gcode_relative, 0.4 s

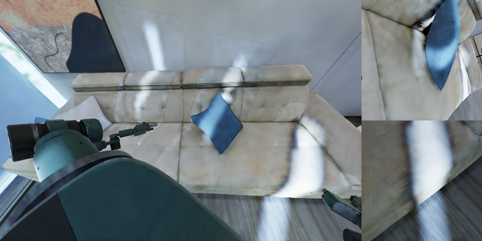R 651 -399 337, 75 0 -66, -1 -100 -1, 86. L 449 621 286, 89 -28 -36, 14 -59 80, 86. Base. Head 40 49. Camera 150 38 1015, 49 46 -74, 64 -77 -7

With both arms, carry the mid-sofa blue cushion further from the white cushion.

M100 (base) 18.2 -8.0 -1.4
